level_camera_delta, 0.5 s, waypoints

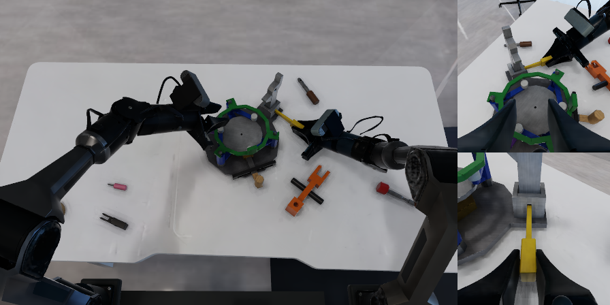R 174 824 428, -68 46 57, 64 0 77, 13. L -31 664 376, 73 58 37, 45 0 -89, 30. Camera 852, -1 92 40, 100 1 0

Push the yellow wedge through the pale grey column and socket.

R492498507500500501487 L500500500500500500501
